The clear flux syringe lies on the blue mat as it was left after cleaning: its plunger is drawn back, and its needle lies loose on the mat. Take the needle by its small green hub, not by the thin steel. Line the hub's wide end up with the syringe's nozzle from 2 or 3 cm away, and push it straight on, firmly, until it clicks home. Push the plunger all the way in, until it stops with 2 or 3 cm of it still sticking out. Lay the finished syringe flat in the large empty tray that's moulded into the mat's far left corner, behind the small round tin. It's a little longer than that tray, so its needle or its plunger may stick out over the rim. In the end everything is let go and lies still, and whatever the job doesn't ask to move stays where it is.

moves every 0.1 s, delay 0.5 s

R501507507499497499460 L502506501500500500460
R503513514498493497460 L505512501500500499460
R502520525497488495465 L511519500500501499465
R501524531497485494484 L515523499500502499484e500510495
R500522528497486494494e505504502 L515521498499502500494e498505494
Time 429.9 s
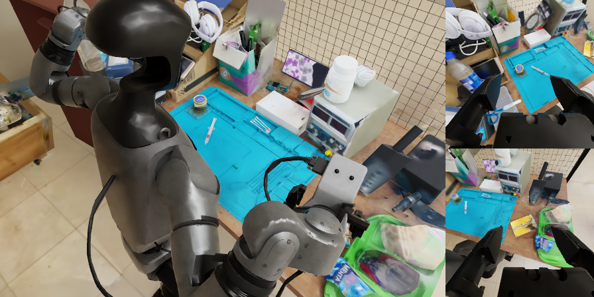C548 R546618323539559570586504449080e499612275 L459622432578560520527497404080e406619399

R498521530498486494500e505503502 L518521496499504499500
R496520533498485492500 L523520494500505498500
R495518532498485493500 L522520493500505499500
R492519532498484492500 L523520491501506501500
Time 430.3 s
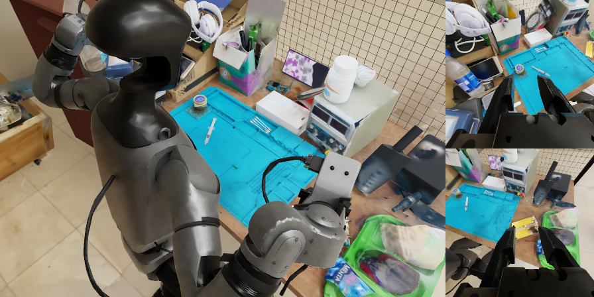C548 R546624331532559574592500460032e500614275 L462628433578559520527496404032e406622398

R491520533498484492500 L525521489501507501500e504503505
R491517529498486492500 L522518489501506501500e503501505
R489517529497485492500 L524518486501508502500
R488519531497483490500 L527520485502509504500
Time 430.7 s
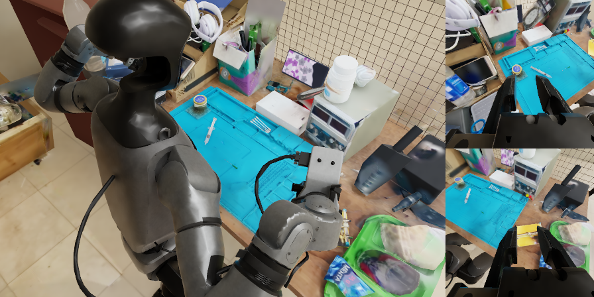C548 R545631341524559577597493476031e503616276 L468635432580558516524494403031e407624398

R489515525498486492500 L522515487502508504500
R488517524498486491500 L520517485503509505500
R486518526497484489500e520488510 L521519483504510507500
R483519530496480486500e525486514 L521520482506512509500
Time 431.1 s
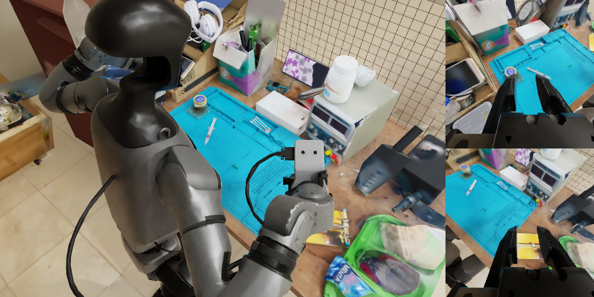C548 R542638351516559579598485492031e508617278 L475642429579560512519495402031e408626400

R481520527496480486500 L517520483506512510500
R482519524496481486500 L514519483506512510500
R482519521496481486500 L513516486507511509500e515478520
R481519518495481486500 L510515487506511509500e516475519
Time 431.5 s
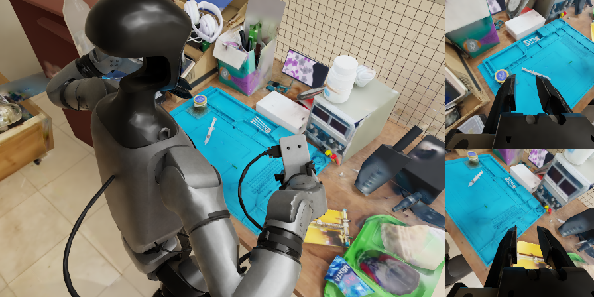C548 R538644360509561579596473510031e514616282 L483649425576565505508498400031e412625405

R482517517496481485500 L509512488506510508500
R482516515495480485500 L509510490507510508500
R483514513496481484500 L506511491507510509500
R484512512497481484500 L503513491506510510500
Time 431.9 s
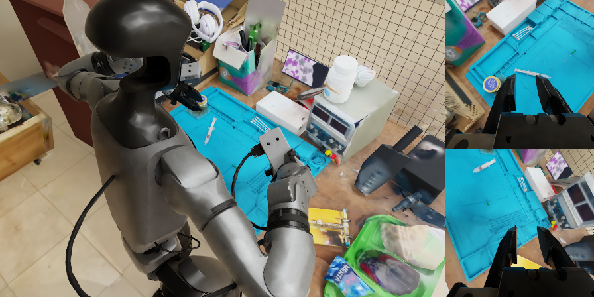C548 R533650369501563577585458532031e522614287 L488655420567574501494507400031e418621413

R484510512497480484500 L499515491505510511500
R484507512498479484500 L496516492506510513500
R486506512499480483500 L498513496508510512500
R486506510499480484500 L498510498509511511500
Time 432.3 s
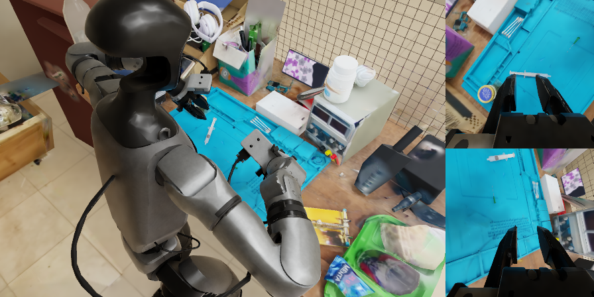C548 R527656374495567574568448552031e527618293 L493658417560580501480516403031e424614419

R486505510500479484500 L499508500509511511500
R486504509500479484500 L500505502509511510500
R486503508500479484500 L502503502508512509500e522493506
R487502508500479484500 L502502504509511509500e519487505
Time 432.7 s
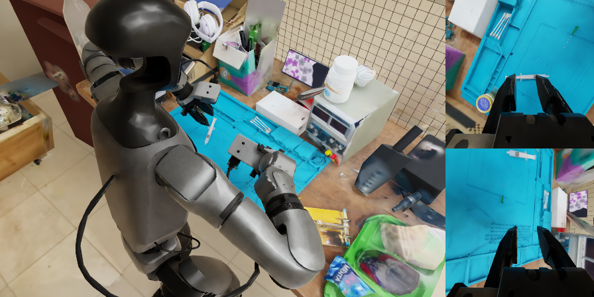C548 R522660378491571570545440566031e530621298 L495661414551586498466518408031e433616423

R488502507500479484500 L503502502508512509500
R489501507501479484500 L503502501506512509500
R489501506501478485500 L502502502506512509500
R490500505501478485500 L504499503506512508500
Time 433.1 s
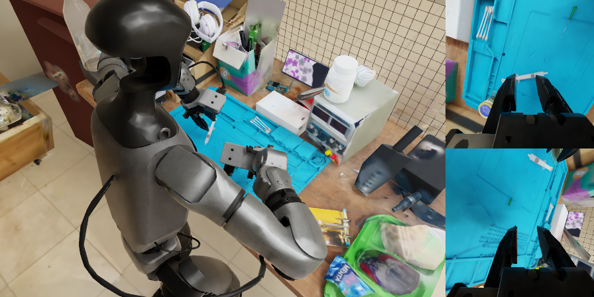C548 R518663380488574566517436575031e532622302 L495663413540592499451520415031e441618425

R490500505500478485500 L505498502505513507500
R491500504500478485500 L504498503504513508500
R491500504501478486500 L504498503504513508500
R493500503501478486500 L503498502503513508500
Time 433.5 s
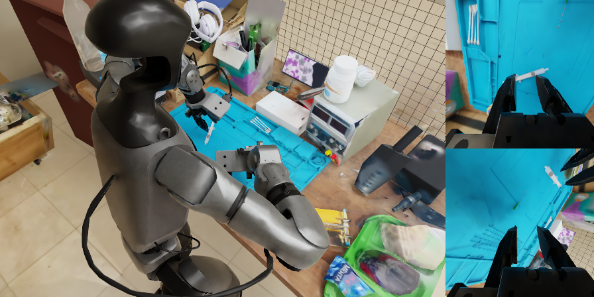C548 R516666381486577563488436576031e534622306 L496664413528596500437518425031e448614427

R493499504501478486500 L503497502502512508500
R494498504500478486500 L502496503501512509500e510483498
R494498503500478487500 L503496502500513509500e510484498
R495498502500477487500 L501497502498513509500
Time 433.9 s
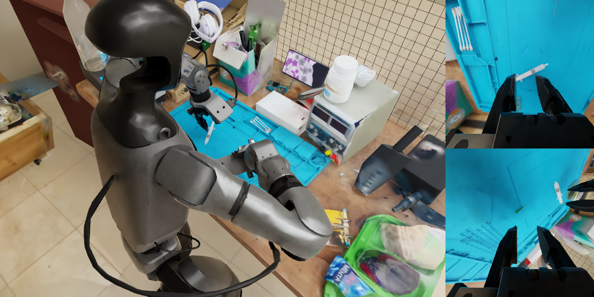C548 R514668381484580558460441570031e535621310 L496665413517599499425512435031e453610427

R495498502500477487500 L501497502497513508500
R496497502500477487500 L502495503497512507500
R497497502499477488500 L502493502496513506500
R497497501499477488500 L503493501495513506500
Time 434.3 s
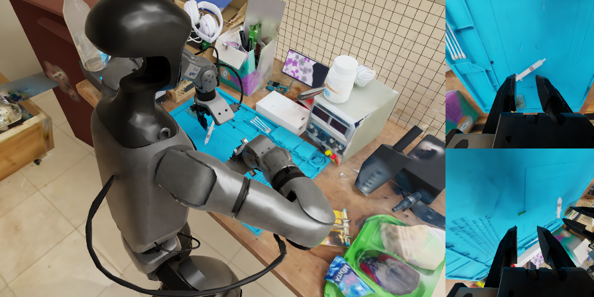C548 R512669381482583553436449558031e537619314 L496665413504600498416502446031e456606426

R497497501498477488500e502495517 L503493501494513505500
R498497501498477488500 L504493502493512504500
R498495502498477489500 L505492501492512502500
R501494503498478489500 L505493500490512501500
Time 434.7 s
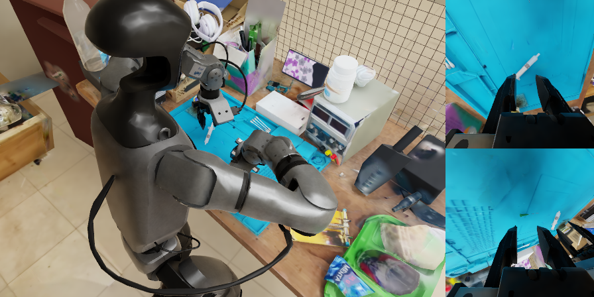C548 R512669381481586547417461539031e538617319 L495666413491599491410488458031e458603426

R500496501497478489500 L505494499489512500500
R499497501496477489500 L505495499489512498500
R500496500496477489500 L507494499489512497500
R500496500495477490500 L508493498489511495500
